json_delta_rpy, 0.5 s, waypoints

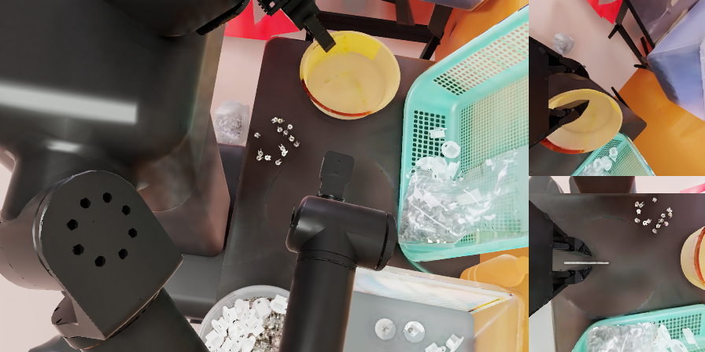R 252 -70 22, 2 19 -98, 99 -11 0, 23. L 219 343 44, 52 0 -85, 54 -77 33, 47. Camera 178 -295 990, -4 32 -95, 99 13 0

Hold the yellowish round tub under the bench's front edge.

{"right": {"position": {"x": 0.2, "y": 0.6, "z": -2.9}, "grip": 0.23}, "left": {"position": {"x": 0.2, "y": -1.8, "z": -3.0}, "rotation": {"roll": -0.2, "pitch": 0.2, "yaw": -0.1}, "grip": 0.04}}
